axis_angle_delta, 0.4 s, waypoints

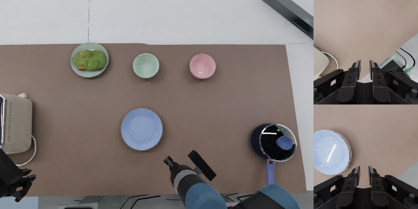R 335 -66 218, 12 13 -98, -74 -65 -17, 18. L 322 405 300, -3 -1 -100, -67 -74 3, 18. Camera 444 3 869, 18 -1 -98, 0 -100 1

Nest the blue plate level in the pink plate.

done
